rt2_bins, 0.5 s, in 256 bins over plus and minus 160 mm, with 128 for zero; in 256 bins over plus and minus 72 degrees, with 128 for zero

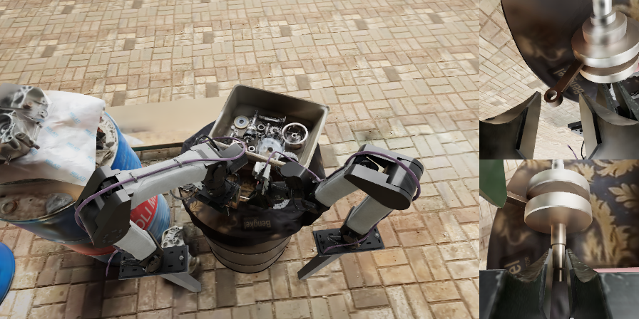R 163 -13 42, 22 90 -37, 92 -32 -23, 14. L 125 60 97, -1 -1 -100, 80 -60 0, 44. Camera -180 39 865, 52 -3 -85, -10 -99 -2

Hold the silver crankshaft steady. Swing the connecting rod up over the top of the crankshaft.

0 128 128 128 128 128 128 255 128 128 128 128 128 128 126
